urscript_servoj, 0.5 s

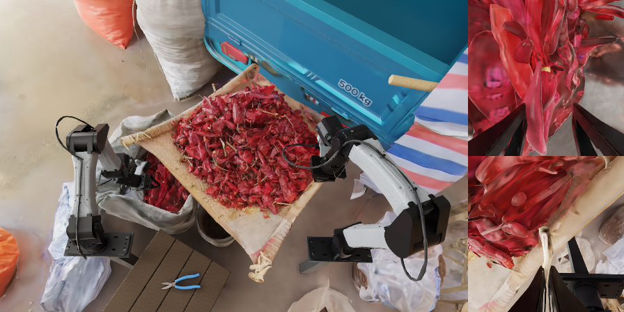R joints 20 75 64 -77 -5 23, 193 -312 624, 0 10 -100, -4 -99 -10, 7. L joints 6 159 61 13 41 9, 319 324 239, 13 -64 -76, -13 -77 63, 48. Camera -193 -25 1428, 50 -1 -87, 2 -100 3
servoj([0.3575, 1.3145, 1.1194, -1.3478, -0.0910, 0.4015]) # right
rq_move(237) # right
servoj([0.1043, 2.7777, 1.0685, 0.2212, 0.7144, 0.1626]) # left
rq_move(130) # left

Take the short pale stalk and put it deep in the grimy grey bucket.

servoj([0.5699, 1.4180, 1.1943, -1.1956, 0.0021, 0.7438]) # right
rq_move(245) # right
servoj([0.1873, 2.4920, 0.9866, -0.0651, 0.6537, 0.2572]) # left
rq_move(127) # left
